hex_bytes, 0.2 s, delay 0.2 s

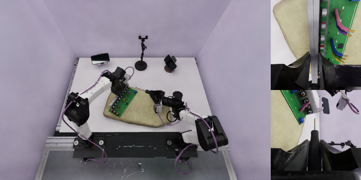R 112 819 451, -92 16 36, -1 -92 38, 24. L -116 860 471, 15 95 27, 86 1 -52, 16. Camera 970, 0 86 51, 100 0 0

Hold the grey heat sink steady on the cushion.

84D7C07F07B87BE9BCCAC800800800800800800FFF
